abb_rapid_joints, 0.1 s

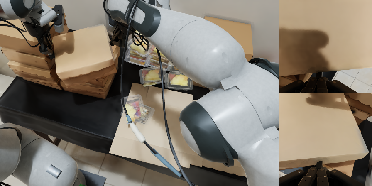R joints 61 34 -23 -82 48 126 -99, 516 295 294, -4 54 -84, 90 39 20, 0. L joints -12 -19 37 -136 9 115 80, 391 497 288, -6 -9 -99, -88 -47 10, 0. Camera -98 -5 954, 53 16 -83, 29 -96 0
T_ROB_R: MoveAbsJ [61.2,33.7,-23.4,-82.4,47.9,126.2,-98.7], vmax, fine, tool0;
T_ROB_R: g_MoveTo 0.4;
T_ROB_L: MoveAbsJ [-12.1,-18.6,36.6,-135.8,9.2,115.3,79.5], vmax, fine, tool0;
T_ROB_L: g_MoveTo 0.0;

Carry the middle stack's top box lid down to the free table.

T_ROB_R: MoveAbsJ [75.0,15.4,-23.6,-110.9,45.8,145.4,-88.3], vmax, fine, tool0;
T_ROB_R: g_MoveTo 0.3;
T_ROB_L: MoveAbsJ [-9.2,-31.2,35.6,-143.4,15.5,111.8,88.0], vmax, fine, tool0;
